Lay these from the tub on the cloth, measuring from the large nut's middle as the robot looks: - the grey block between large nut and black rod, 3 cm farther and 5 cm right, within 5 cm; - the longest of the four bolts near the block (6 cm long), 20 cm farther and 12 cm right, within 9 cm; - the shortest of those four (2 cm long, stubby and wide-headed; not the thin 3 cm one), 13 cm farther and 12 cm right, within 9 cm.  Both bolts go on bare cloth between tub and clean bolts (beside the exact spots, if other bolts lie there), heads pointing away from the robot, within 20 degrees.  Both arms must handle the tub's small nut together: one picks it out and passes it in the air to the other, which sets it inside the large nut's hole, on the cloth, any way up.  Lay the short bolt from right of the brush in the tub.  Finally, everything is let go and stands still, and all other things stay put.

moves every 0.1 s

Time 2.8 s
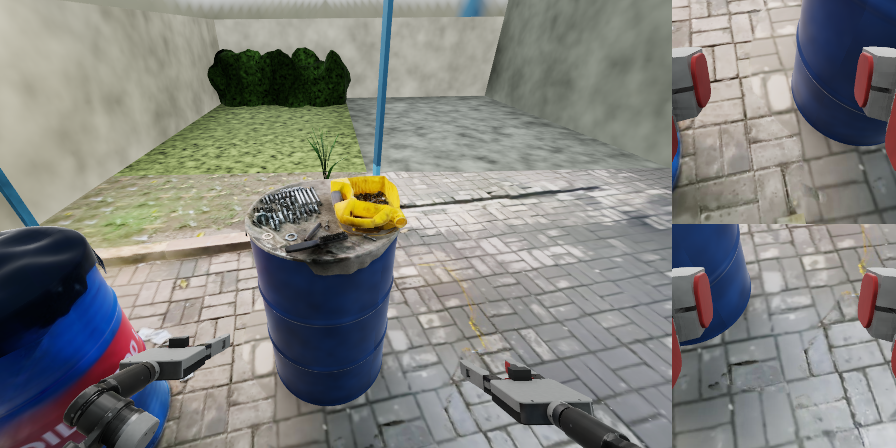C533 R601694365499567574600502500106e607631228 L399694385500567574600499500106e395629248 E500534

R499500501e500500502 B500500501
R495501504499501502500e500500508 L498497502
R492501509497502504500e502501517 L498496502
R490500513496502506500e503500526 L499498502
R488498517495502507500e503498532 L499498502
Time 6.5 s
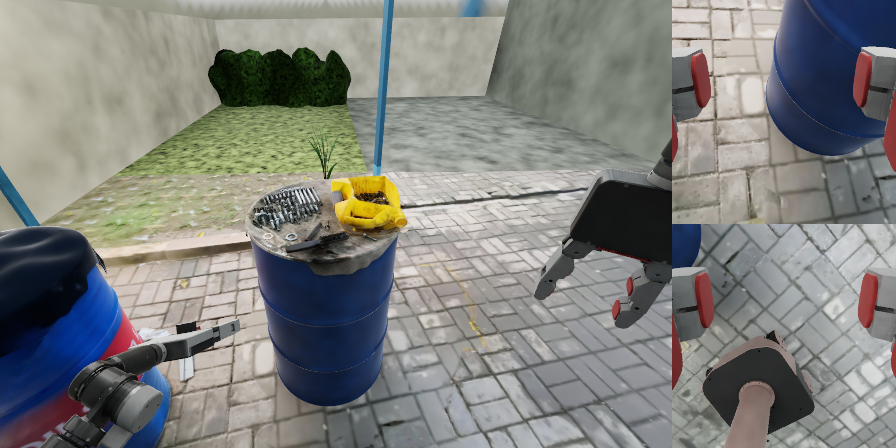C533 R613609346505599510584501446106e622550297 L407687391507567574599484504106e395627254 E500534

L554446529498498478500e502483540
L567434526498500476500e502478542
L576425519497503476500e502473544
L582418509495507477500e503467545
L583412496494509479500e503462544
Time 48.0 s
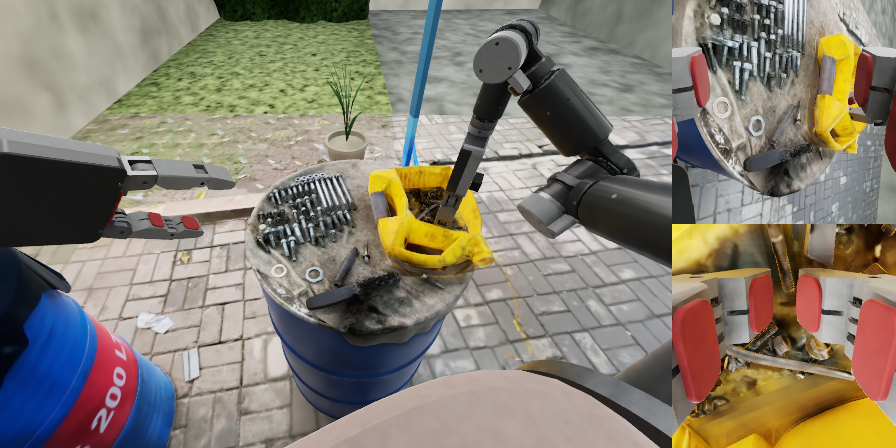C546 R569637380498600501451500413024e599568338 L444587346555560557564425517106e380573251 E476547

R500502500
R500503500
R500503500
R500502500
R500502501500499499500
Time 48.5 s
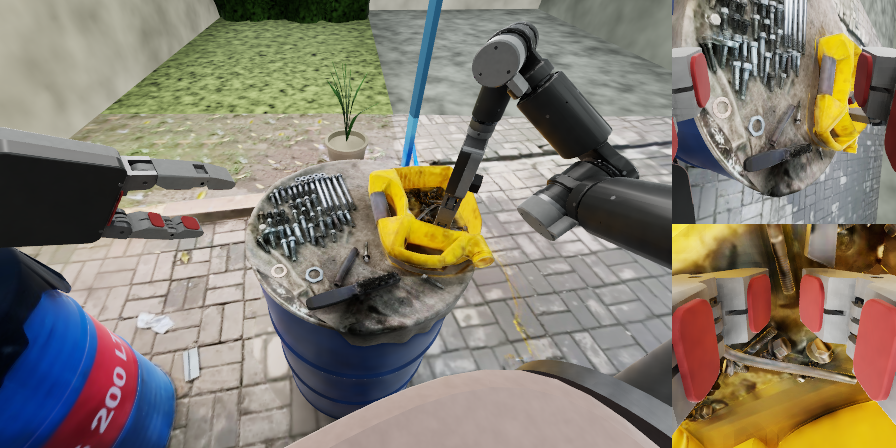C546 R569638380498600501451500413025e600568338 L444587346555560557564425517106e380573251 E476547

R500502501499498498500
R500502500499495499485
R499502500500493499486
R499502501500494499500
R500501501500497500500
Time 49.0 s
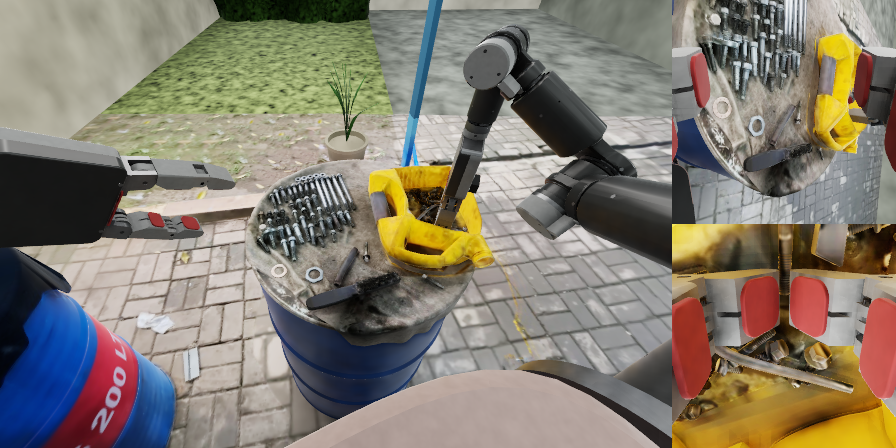C546 R569640381500600500459500409008e598567339 L444587346555560557564425517106e380573251 E476547

R500500500500498500500
hold
R500500500500499500505
hold
hold
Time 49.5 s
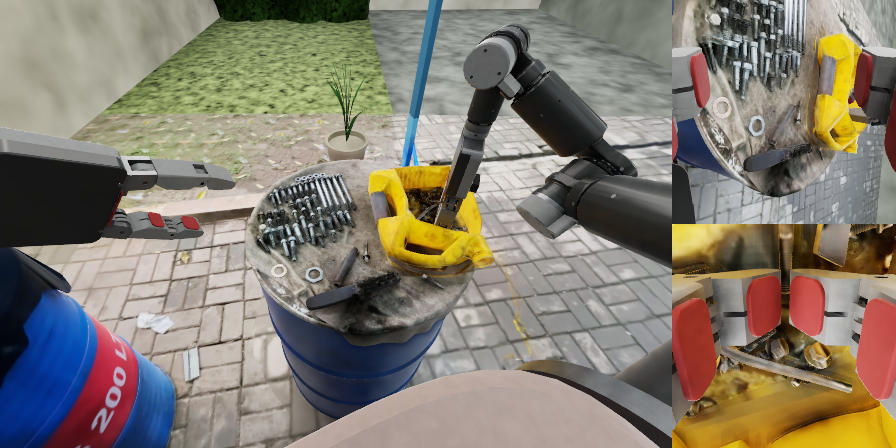C546 R569639381500600501460500408009e598567339 L444587346555560557564425517106e380573251 E476547

hold
R500500500
R500499501500498500500
R500499502500495500500
R500499502500493500500
R500499502500492500500
R500500501500495500500
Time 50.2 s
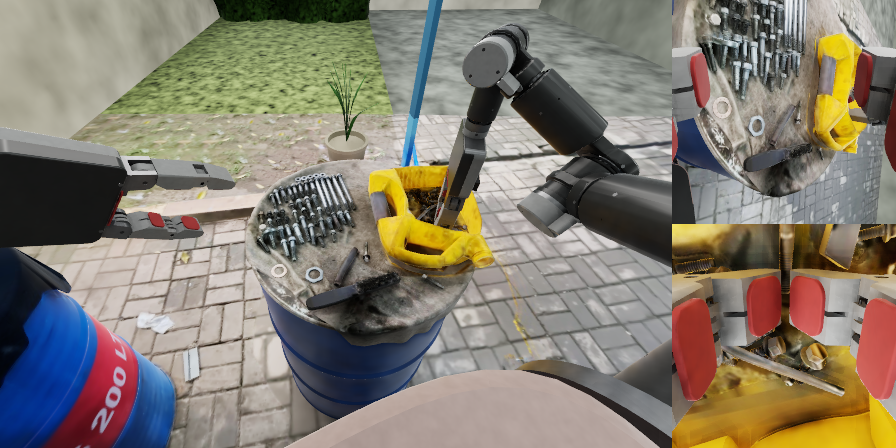C546 R569639381500600500470500405009e598566339 L444587346555560557564425517106e380573251 E476547

R500500502500496500500
R501500502500493500500
R501500503500492500500
R501500502500496500500
R501501501500497500500
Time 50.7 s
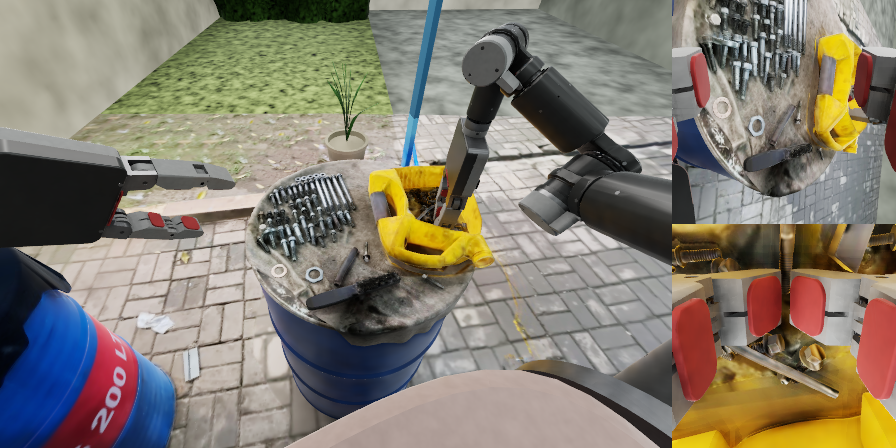C546 R569639382499600500479500402009e599565339 L444587346555560557564425517106e380573251 E476547

R501501501500496500500
hold
hold
hold
hold
R500500502
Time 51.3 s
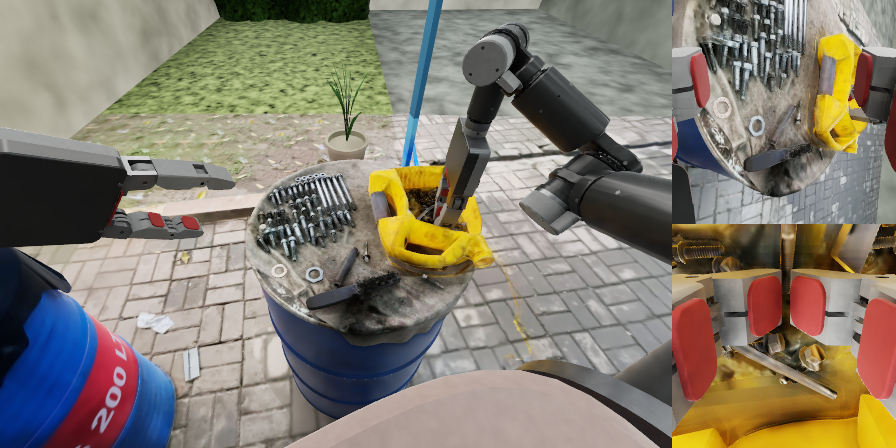C546 R569639383499600500481500402009e599565339 L444587346555560557564425517106e380573251 E476547

R500499503
R501498502500500499510
R502497500500500499510
R504498500
R505500500
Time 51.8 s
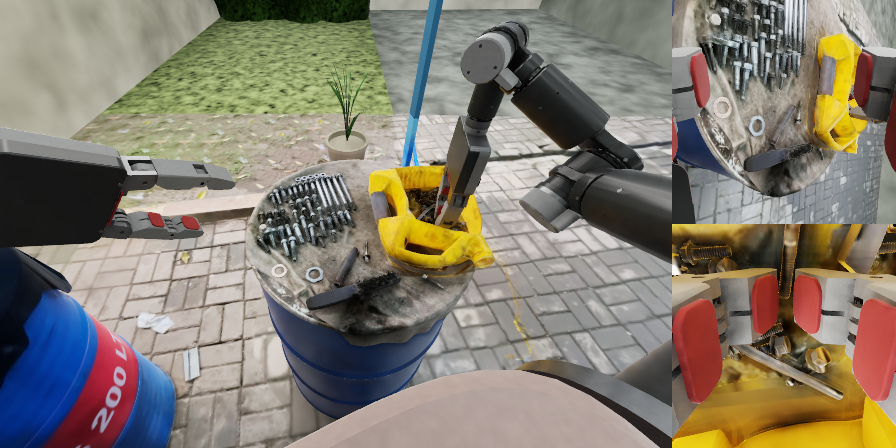C546 R570639384500600501481501402016e599564339 L444587346555560557564425517106e380573251 E476547

R505500500
R504499500
R504500499
R503500499
R503500500
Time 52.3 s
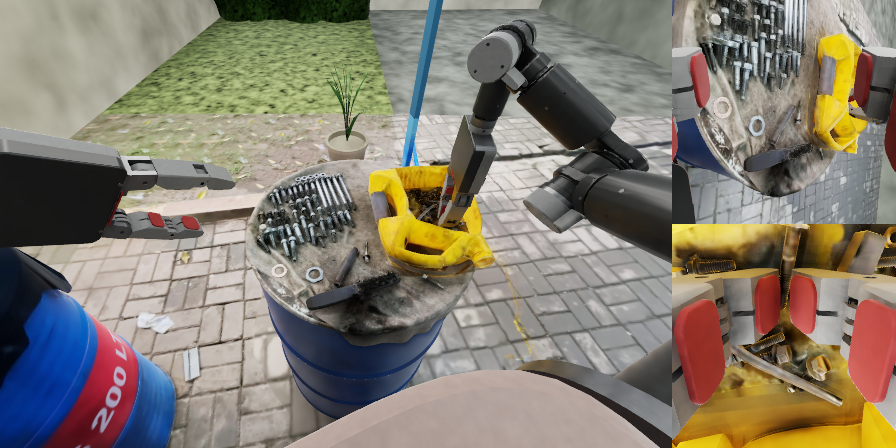C546 R572638383500600501481501402017e600564339 L444587346555560557564425517106e380573251 E476547

R503500500
R503500500
R503501500
R502501499
R502500499
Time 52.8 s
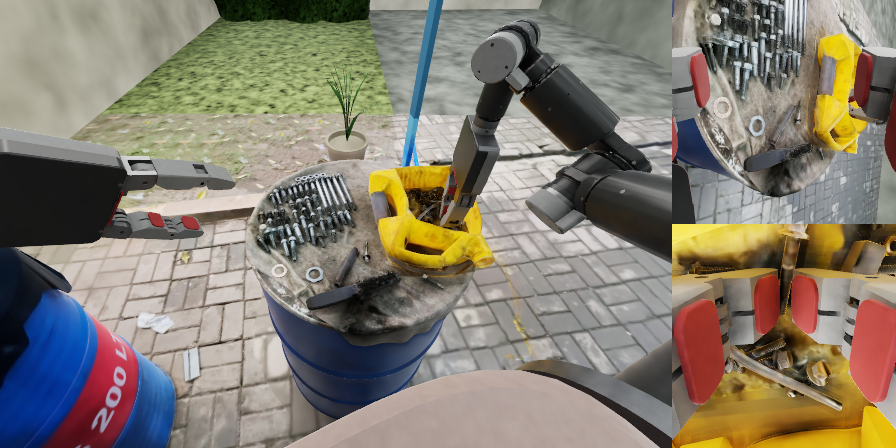C546 R573638383500600501481501402017e601565339 L444587346555560557564425517106e380573251 E476547

R503500500
R503500500
R502501499
R502501500
R501501500500500500493
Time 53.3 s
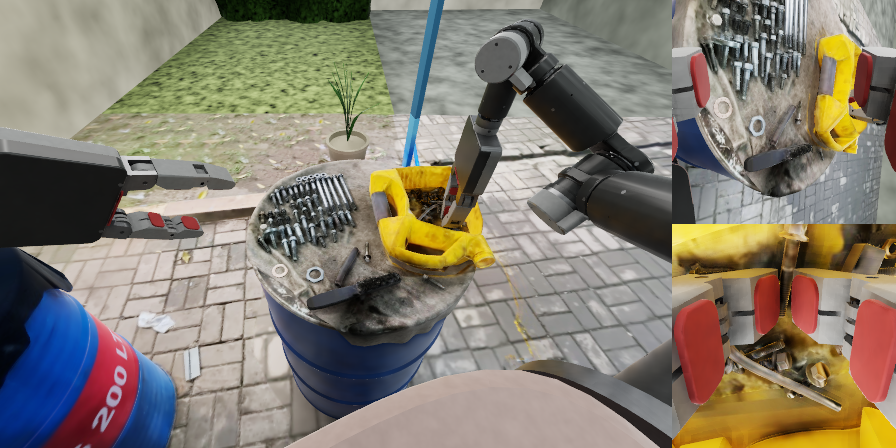C546 R574638383499600501481501402014e602565338 L444587346555560557564425517106e380573251 E476547

R500502500500500500493
R500502500500500500505
R501501500
R501502500
R501501500
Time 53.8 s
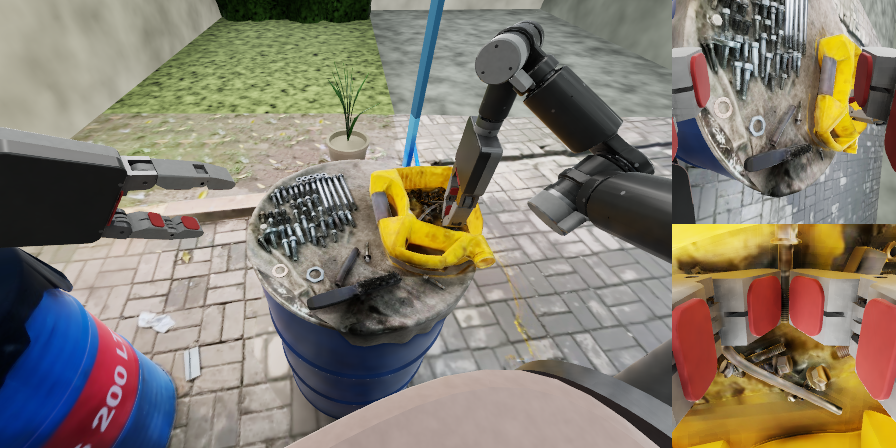C546 R574639383499600501481501402009e603565338 L444587346555560557564425517106e380573251 E476547

hold
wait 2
R500497500
R500494500
R499490500
R498487500
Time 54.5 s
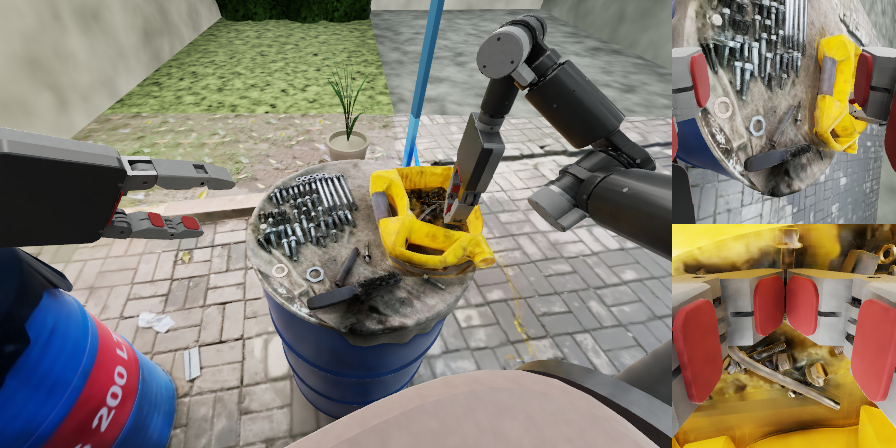C546 R575636383500600501480501402009e602564339 L444587346555560557564425517106e380573251 E476547

R497486500
R498490500
R499496501
hold
hold
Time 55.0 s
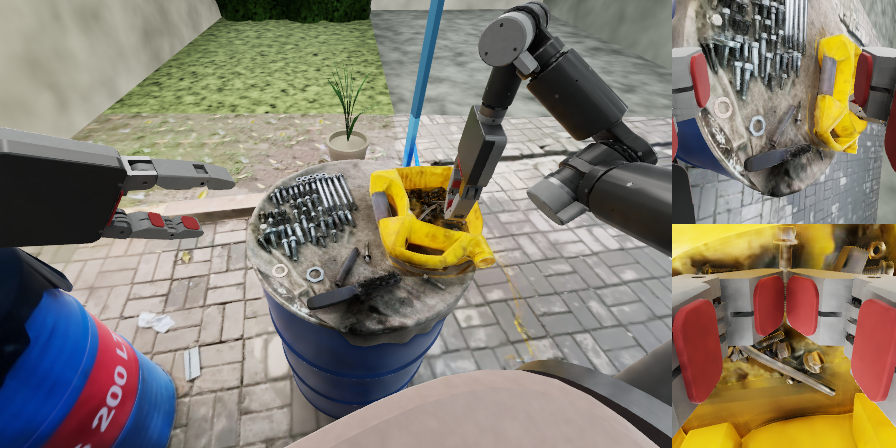C546 R574633383500600501480500402009e601561339 L444587346555560557564425517106e380573251 E476547

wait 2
R501502499499497504513
R501504498499495507513
R502505498499496507500
R501504499499497505500
R501503500499498504500
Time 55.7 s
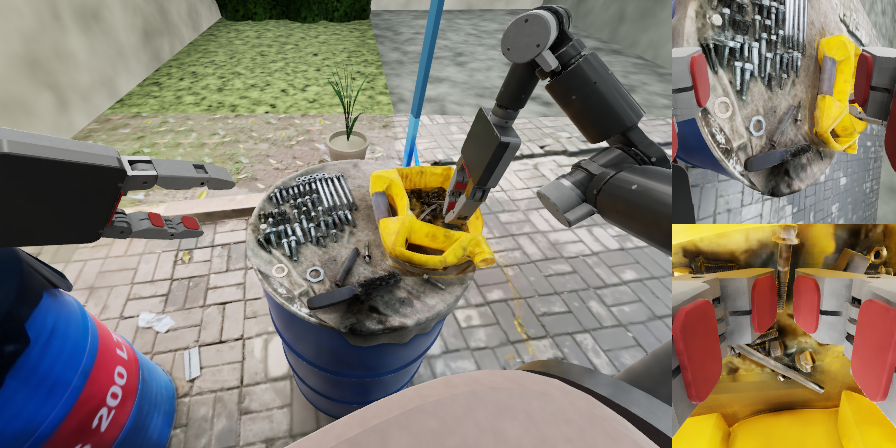C546 R574634382490599499488498401020e606563338 L444587346555560557564425517106e380573251 E476547

R501503499499498503500
R501504499498498503500
R500504499498498503500
R500503500499498503500
R501503500
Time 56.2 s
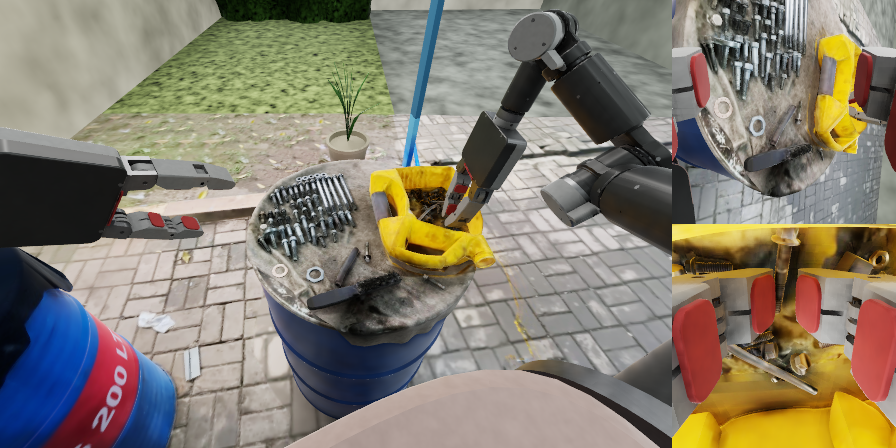C546 R574636382485599496493495400021e608563337 L444587346555560557564425517106e380573251 E476547

R501503500
R500502500
R500502500
R501503500
R500502500
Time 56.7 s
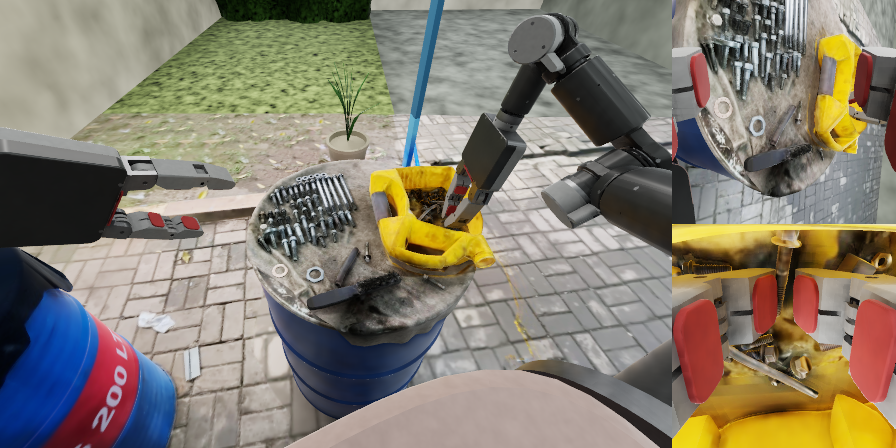C546 R574637382485599496493494400020e608563337 L444587346555560557564425517106e380573251 E476547

R500502499
R500502500
R501503500
hold
R500502499500500500490
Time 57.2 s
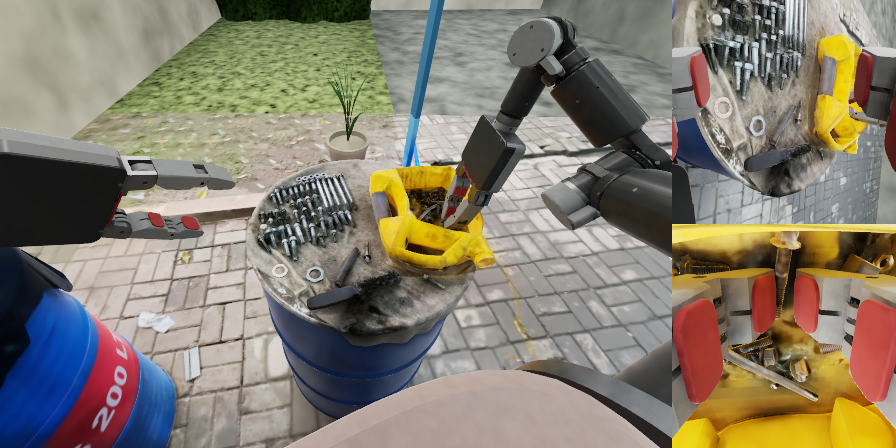C546 R574638382485599496493494400017e609564337 L444587346555560557564425517106e380573251 E476547

R500502500500500500490
hold
R500501500500500500505
hold
R500500499
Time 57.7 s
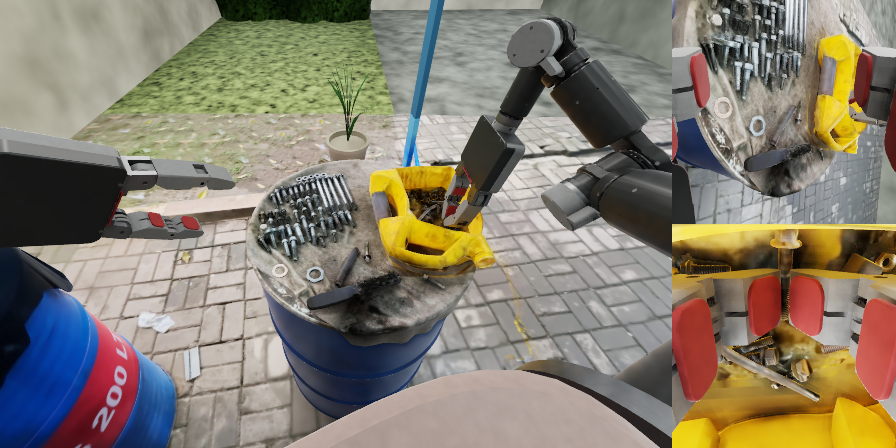C546 R574638382484599496493495400009e609564337 L444587346555560557564425517106e380573251 E476547

hold
hold
hold
hold
R501498500500500500514
R501497500500500500514
